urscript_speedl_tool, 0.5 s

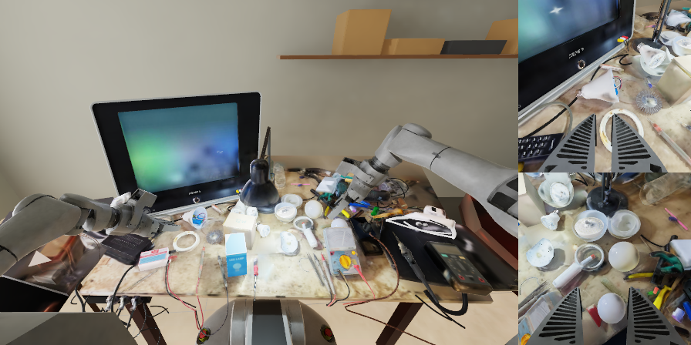R 289 529 625, -33 92 22, 55 0 84, 80. L -321 564 576, 34 72 60, 87 -1 -49, 27. Base. Camera 642, 0 50 86, 100 0 0

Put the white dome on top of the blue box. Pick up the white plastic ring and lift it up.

speedl(in_tool([-0.098, 0.034, 0.006, 0.05, -0.06, -0.12]), a=5) # right
rq_move(83) # right
speedl(in_tool([0.000, 0.000, 0.000, 0.00, 0.00, 0.00]), a=5) # left
rq_move(195) # left
set_base([0.000, 0.000, 0.000])
